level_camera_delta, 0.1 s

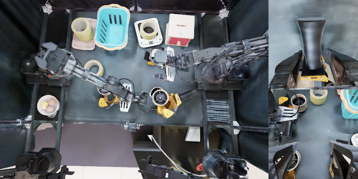R 102 742 239, -65 76 4, 6 0 100, 65. L -53 934 113, -2 100 0, -11 0 -99, 64. Camera 959, 0 98 18, 100 0 0

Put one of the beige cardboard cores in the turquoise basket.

R500500500 L500464501500500500501
